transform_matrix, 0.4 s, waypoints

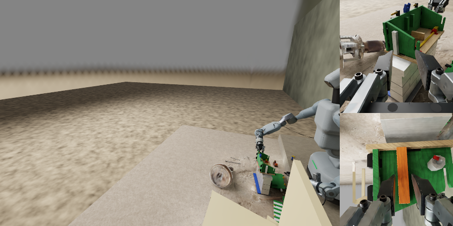R 469 -84 266, -15 86 -50, -99 -17 0, 23. L 290 289 337, 70 -69 -20, -71 -71 -4, 29. Camera 602 1836 1219, 44 -86 -28, -89 -45 0
right matrix: 0.082 -0.985 -0.150 0.469 -0.489 -0.171 0.855 -0.084 -0.868 0.004 -0.496 0.266; gripper: 0.023
left matrix: 0.116 -0.706 0.699 0.290 -0.168 -0.708 -0.686 0.289 0.979 -0.038 -0.200 0.337; gripper: 0.029

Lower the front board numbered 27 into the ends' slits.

right matrix: 0.076 -0.990 -0.122 0.487 -0.467 -0.144 0.872 -0.117 -0.881 -0.010 -0.473 0.312
left matrix: 0.308 -0.617 0.724 0.281 -0.210 -0.787 -0.581 0.292 0.928 0.027 -0.371 0.314; gripper: 0.045
